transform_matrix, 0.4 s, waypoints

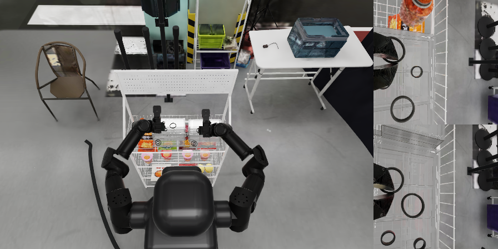R 598 -150 116, 48 1 -88, 2 -100 0, 5. L 626 142 115, 48 1 -88, 2 -100 0, 5. Camera -150 -6 1402, 53 -2 -85, -2 -100 2
right matrix: 0.875 0.016 0.484 0.598 0.012 -1.000 0.012 -0.150 0.484 -0.004 -0.875 0.116; gripper: 0.005
left matrix: 0.876 0.023 0.482 0.626 0.020 -1.000 0.011 0.142 0.482 0.000 -0.876 0.115; gripper: 0.005

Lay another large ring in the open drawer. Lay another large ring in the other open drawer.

right matrix: 0.870 0.013 0.492 0.552 0.011 -1.000 0.007 -0.163 0.492 0.000 -0.870 0.146; gripper: 0.000
left matrix: 0.870 0.026 0.492 0.576 0.021 -1.000 0.015 0.118 0.493 -0.002 -0.870 0.146; gripper: 0.000
